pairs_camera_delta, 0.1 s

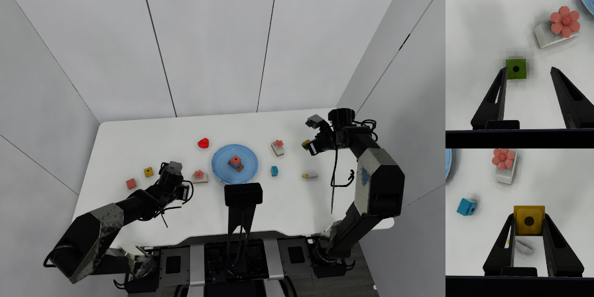R 328 -13 908, -29 7 95, 85 -44 29, 31. L -159 139 889, 17 -9 98, 97 20 -15, 55. Camera 878, -1 -56 -83

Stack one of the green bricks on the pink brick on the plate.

R: position x=+0 y=+0 z=+0 grip=-13 | L: position x=-10 y=+4 z=+1 rotation rx=-0.1 ry=-0.3 rz=-1.2 grip=+1
